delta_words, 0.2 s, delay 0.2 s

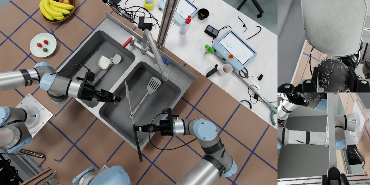R -15 682 -55, -100 4 -3, 5 100 -1, 20. L -108 661 81, 92 34 -21, 36 -93 8, 40. Camera 976, -1 98 18, 100 1 0

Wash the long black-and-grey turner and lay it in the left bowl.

R down 1 tipnear 1 cw 1 tipleft 7 close 20 L right 6 down 6 away 4 tipaway 1 cw 1 tipright 5 close 40
